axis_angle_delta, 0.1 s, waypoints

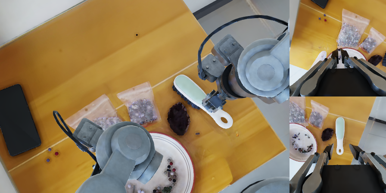R 324 -186 109, 15 -1 -99, -9 -100 0, 53. L 424 66 73, 17 2 -98, 12 -99 0, 7. Camera 256 143 1139, 18 -22 -96, -77 -63 0

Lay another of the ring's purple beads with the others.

right position: 0.0 0.0 0.0; rotation: 0.96 -0.25 0.12 0.7; gripper: 5.4
left position: 3.6 2.7 0.0; rotation: 0.12 -0.98 0.16 5.0; gripper: 0.0
